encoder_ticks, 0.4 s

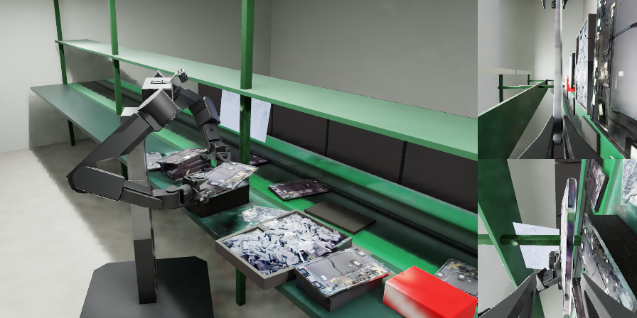R joints 52 26 -9 -117 -116 24 35, 169 -224 178, 77 64 1, 0 1 -100, 43. L joints 50 -46 -109 100 -44 36 11, 279 38 168, 9 -100 -1, -1 1 -100, 8. Camera 95 -1756 842, 13 93 -34, 99 -13 0
2640,2346,1950,718,732,2324,2443,43,2620,1522,807,3191,1552,2461,2171,8

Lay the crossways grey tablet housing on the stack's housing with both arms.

2686,2343,1974,740,765,2396,2496,44,2644,1505,781,3145,1588,2509,2341,0
